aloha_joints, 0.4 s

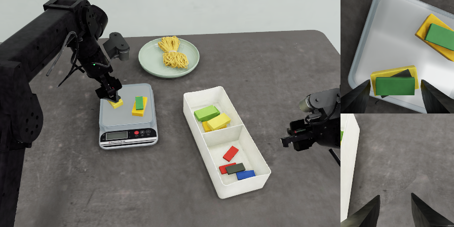R joints -2 57 30 -19 -10 -10, 290 -294 99, 67 12 -74, 17 -98 0, 36. L joints -16 137 132 -74 11 52, 476 132 75, 7 -22 -97, -93 -35 2, 59. Camera -73 29 609, 65 -6 -76, -10 -100 0
[-0.273, 2.390, 2.299, -1.298, 0.189, 0.908, 0.67, -0.040, 0.989, 0.529, -0.328, -0.166, -0.170, 0.41]

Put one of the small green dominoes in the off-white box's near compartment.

[-0.272, 2.390, 2.299, -1.297, 0.189, 0.908, 0.18, -0.039, 0.990, 0.530, -0.324, -0.167, -0.170, 0.41]
